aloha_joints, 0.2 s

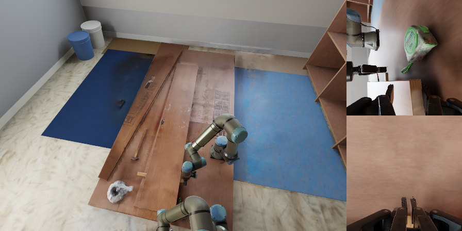R joints 126 -81 130 -139 -91 35, 265 56 17, 0 0 -100, -4 100 0, 8. L joints 107 -65 123 -96 -142 59, 325 323 33, -24 -89 -39, 10 38 -92, 46. Camera 239 687 1669, 13 -62 -77, -98 -21 0
[1.874, -1.138, 2.141, -1.677, -2.470, 1.030, 0.53, 2.205, -1.405, 2.263, -2.434, -1.584, 0.607, 0.09]

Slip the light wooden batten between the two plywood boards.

[1.875, -1.137, 2.142, -1.681, -2.474, 1.031, 0.52, 2.236, -1.391, 2.216, -2.404, -1.584, 0.650, 0.09]
